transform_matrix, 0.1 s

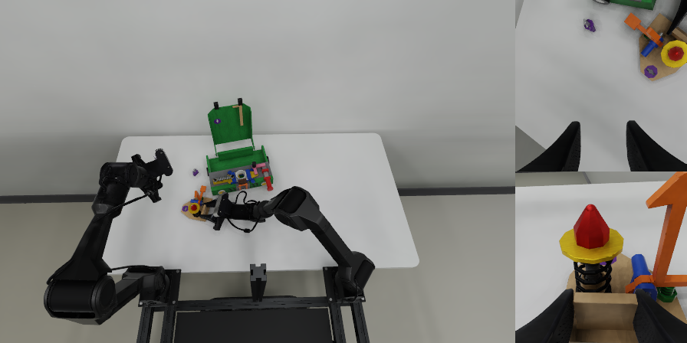R 261 181 28, 17 94 -31, 98 -18 0, 40. L 272 295 255, 41 -1 -91, -82 -45 -36, 29. Camera -126 -9 991, 50 -1 -87, -2 -100 1
right matrix: 0.056 0.983 0.174 0.261 0.301 -0.183 0.936 0.181 0.952 0.000 -0.306 0.028; gripper: 0.040
left matrix: 0.404 -0.816 0.414 0.272 -0.893 -0.449 -0.015 0.295 0.198 -0.364 -0.910 0.255; gripper: 0.029

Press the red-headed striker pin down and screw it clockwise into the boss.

right matrix: 0.032 0.992 0.124 0.249 0.297 -0.127 0.946 0.184 0.954 0.006 -0.298 0.031; gripper: 0.000
left matrix: 0.452 -0.713 0.535 0.275 -0.848 -0.531 0.009 0.313 0.278 -0.458 -0.844 0.301
